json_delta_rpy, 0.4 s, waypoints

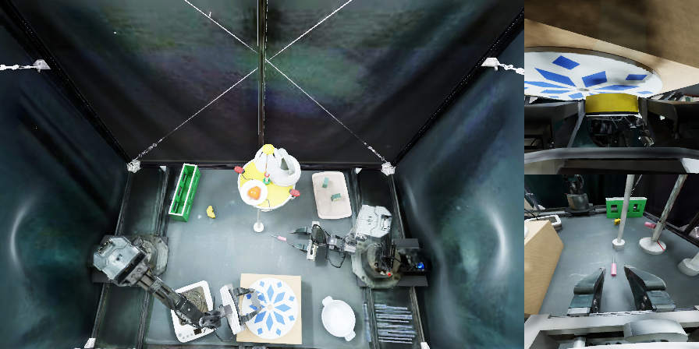R 87 -127 50, 20 94 -27, 98 -21 2, 34. L -152 10 118, 29 -75 -59, 92 39 -3, 54. Camera -204 -2 1250, 43 0 -90, 1 -100 1

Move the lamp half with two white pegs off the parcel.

{"right": {"position": {"x": 23.8, "y": -18.3, "z": 57.2}, "rotation": {"roll": 5.8, "pitch": -11.7, "yaw": 2.6}}, "left": {"position": {"x": 30.5, "y": 10.6, "z": 21.4}, "rotation": {"roll": 1.3, "pitch": 12.9, "yaw": 7.6}, "grip": 0.20}}
